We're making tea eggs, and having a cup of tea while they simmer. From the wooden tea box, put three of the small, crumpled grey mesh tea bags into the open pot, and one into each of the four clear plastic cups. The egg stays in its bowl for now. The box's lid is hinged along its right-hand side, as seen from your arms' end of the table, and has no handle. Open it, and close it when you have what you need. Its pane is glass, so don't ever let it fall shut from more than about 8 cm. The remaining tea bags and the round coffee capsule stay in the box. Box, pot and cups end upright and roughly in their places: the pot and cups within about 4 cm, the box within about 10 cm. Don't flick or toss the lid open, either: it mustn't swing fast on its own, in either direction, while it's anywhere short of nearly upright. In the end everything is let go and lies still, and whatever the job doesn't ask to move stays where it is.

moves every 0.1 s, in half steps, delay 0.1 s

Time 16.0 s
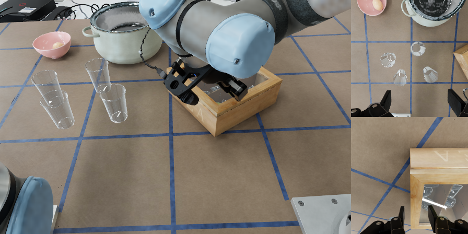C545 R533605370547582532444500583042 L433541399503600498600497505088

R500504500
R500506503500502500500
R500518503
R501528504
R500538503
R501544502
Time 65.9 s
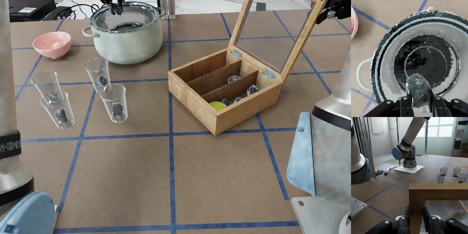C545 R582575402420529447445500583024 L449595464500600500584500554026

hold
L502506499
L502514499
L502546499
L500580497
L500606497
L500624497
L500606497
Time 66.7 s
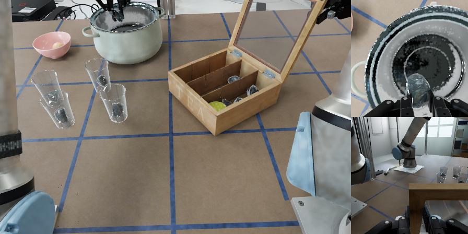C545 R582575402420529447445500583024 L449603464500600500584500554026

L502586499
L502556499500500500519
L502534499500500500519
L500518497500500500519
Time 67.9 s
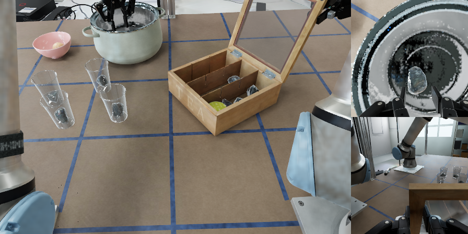C545 R582575402420529447445500583024 L450608463500600499584500554045

L625414420507500490500
L658444398508500487500
L678468384509500486500
L690480378508500484500
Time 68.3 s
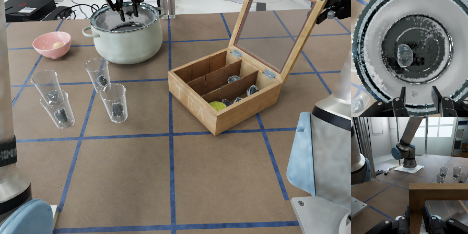C545 R582575402420529447445500583024 L463597455503600502584496554045

L696486371508500484500
L699490369510500483500
L701490368510500483500
L701492368510500483500
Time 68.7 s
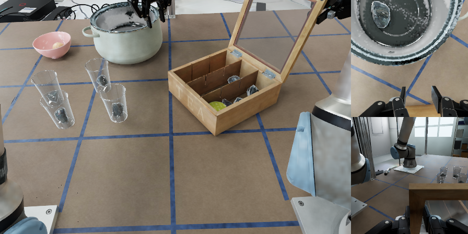C545 R582575402420529447445500583024 L486596441510599505584489554045

L701492368510500483500
L703500368508500484500
L703508368508500484500
L699536376508500484500
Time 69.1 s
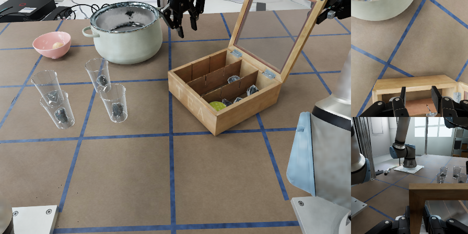C545 R582575402420529447445500583024 L510596425516598509583481553045

L692562384508500484500
L661594406506500488500
L632614427505500489500
L592608453503500493500
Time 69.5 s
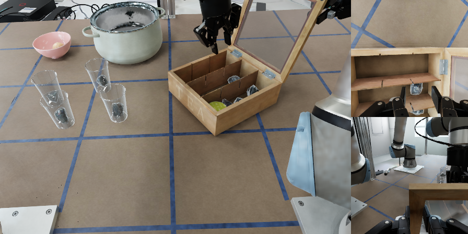C545 R582575402420529447445500583024 L533603412522597513581474552045

L559596472
L534568485
L519544492
L509524496
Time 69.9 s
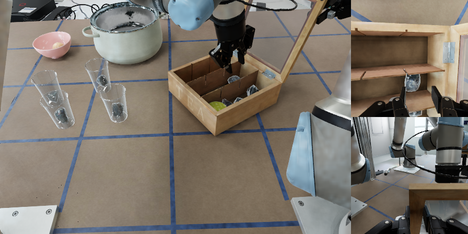C545 R582575402420529447445500583024 L541614408524596514581472552045

L505512496
L503504498
hold
hold
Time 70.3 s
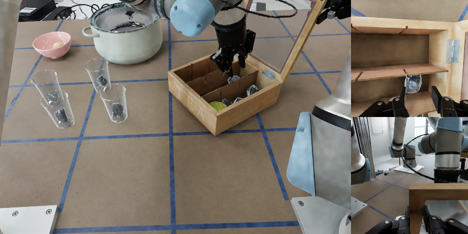C545 R582575402420529447445500583024 L542617408524596514581472552045

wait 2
L502502499
L503506500
L506524501
L507540503
L508558504
L509572506
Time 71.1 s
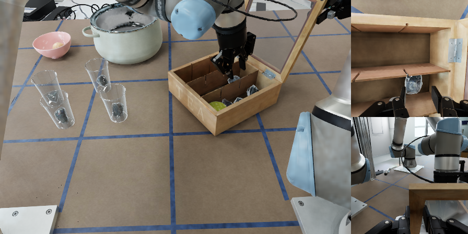C545 R582575402420529447445500583024 L543619408524596514581472552045

L508566504
L508558504
L504540502
L503526500
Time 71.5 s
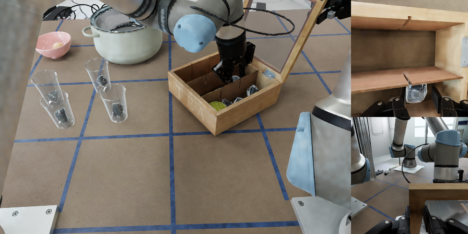C545 R582575402420529447445500583024 L544627408524596514581472552045

L501514502500500500460
L501508502500500500460
L500504500500500500460
hold
